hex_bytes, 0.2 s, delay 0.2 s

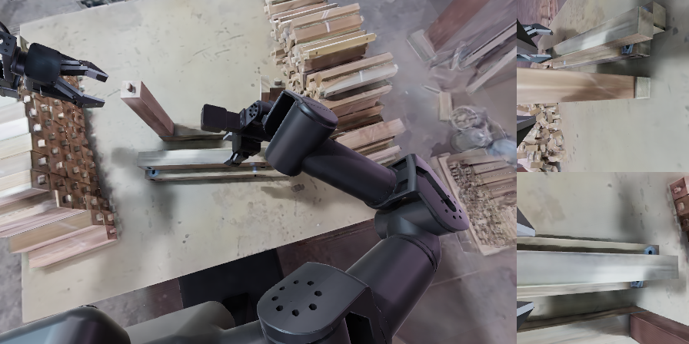R -76 584 214, -53 85 -3, -4 1 100, 62. L -360 458 316, 72 70 4, -5 0 100, 60. Camera 725, 1 97 25, 100 -1 0

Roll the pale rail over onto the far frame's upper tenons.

7FD7FC8238008008006B48008008008008008006EC
